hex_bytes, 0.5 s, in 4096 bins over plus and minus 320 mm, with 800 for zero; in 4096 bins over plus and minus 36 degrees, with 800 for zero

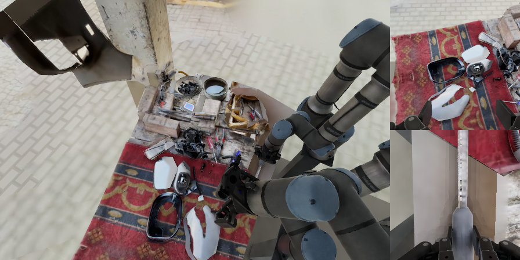R 370 1094 482, 0 100 -1, -89 0 46, 30. L 67 639 157, -44 87 21, 44 0 90, 88. Camera 1122, 0 85 52, 100 0 0

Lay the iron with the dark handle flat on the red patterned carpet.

800801819800800800FEE800800800800800800000
